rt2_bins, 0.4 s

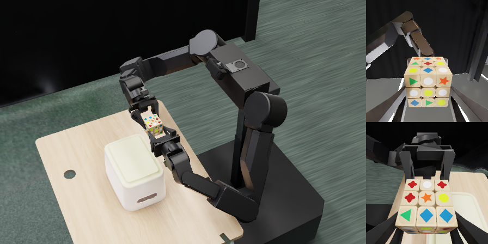R 476 -13 288, -1 91 -42, 100 2 0, 56. L 476 30 287, 1 -100 0, 100 1 0, 56. Base. Camera 1050 1300 1799, -33 -61 -73, -88 48 0

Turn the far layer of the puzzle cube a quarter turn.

0 128 127 128 128 129 127 148 128 127 128 124 207 128 149 128 128 128
